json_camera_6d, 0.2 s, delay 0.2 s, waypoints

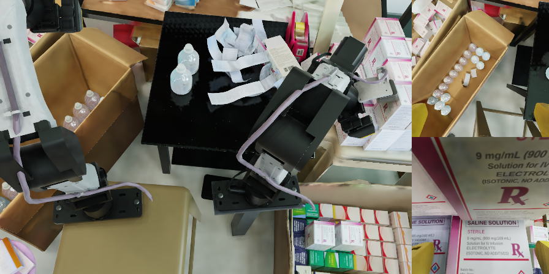R 381 -59 923, 70 33 63, 4 87 -50, 87. L -307 -218 724, -8 -7 99, 100 -6 8, 94. Camera 895, 4 -42 -91
{"right": {"position": [0.381, -0.059, 0.923], "rotation": [0.711, -0.371, -0.597, 0.036, 0.868, -0.495], "gripper": 0.087}, "left": {"position": [-0.307, -0.218, 0.724], "rotation": [-0.058, -0.996, -0.070, 0.995, -0.063, 0.077], "gripper": 0.094}}

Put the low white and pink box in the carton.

{"right": {"position": [0.381, -0.059, 0.923], "rotation": [0.711, -0.370, -0.598, 0.036, 0.868, -0.495], "gripper": 0.080}, "left": {"position": [-0.307, -0.218, 0.724], "rotation": [-0.058, -0.996, -0.071, 0.995, -0.063, 0.077], "gripper": 0.094}}
